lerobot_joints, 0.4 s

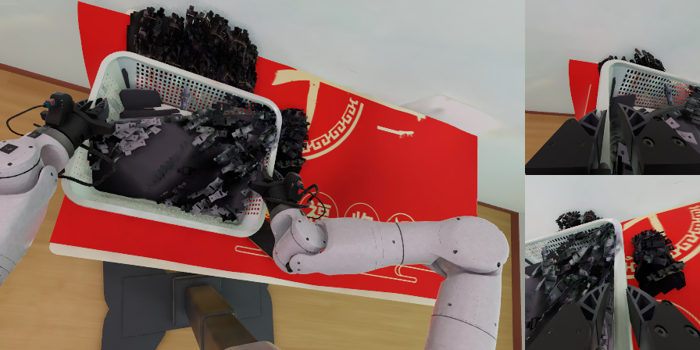R joints -7 -54 -32 -117 117 -37 -67, 448 -83 121, 77 0 -64, -21 -95 -25, 19. L joints 34 -30 -11 -71 -93 12 -11, 607 310 127, 75 -38 -54, -25 -92 30, 20. Camera 310 197 877, 16 -33 -93, -6 -94 33
{"right_j1.pos": -7.2, "right_j2.pos": -53.7, "right_j3.pos": -32.1, "right_j4.pos": -116.9, "right_j5.pos": 117.4, "right_j6.pos": -37.4, "right_j7.pos": -67.2, "right_grip.pos": 23, "left_j1.pos": 34.3, "left_j2.pos": -29.6, "left_j3.pos": -10.8, "left_j4.pos": -71.3, "left_j5.pos": -92.5, "left_j6.pos": 12.1, "left_j7.pos": -10.9, "left_grip.pos": 25}

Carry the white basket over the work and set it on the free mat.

{"right_j1.pos": -2.4, "right_j2.pos": -48.6, "right_j3.pos": -31.5, "right_j4.pos": -124.1, "right_j5.pos": 118.3, "right_j6.pos": -35.5, "right_j7.pos": -69.3, "right_grip.pos": 50, "left_j1.pos": 32.0, "left_j2.pos": -25.1, "left_j3.pos": -11.5, "left_j4.pos": -74.4, "left_j5.pos": -93.5, "left_j6.pos": 16.1, "left_j7.pos": -11.2, "left_grip.pos": 50}
